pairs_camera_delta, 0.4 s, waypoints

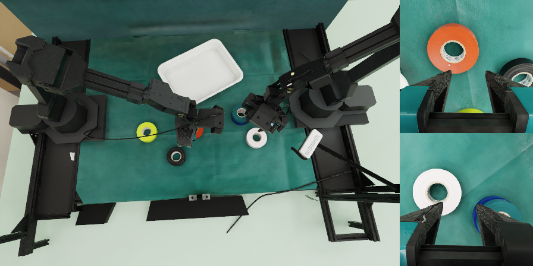R 194 -28 765, -23 52 83, -79 -59 15, 41. L -39 -10 773, 4 29 96, -10 95 -28, 42. Camera 807, -1 -28 -96

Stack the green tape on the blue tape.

R: position x=-1 y=+31 z=+41 rotation rx=-2.8 ry=-1.8 rz=-5.7 grip=+1 | L: position x=+13 y=+15 z=+37 rotation rx=+0.0 ry=-1.1 rz=-0.2
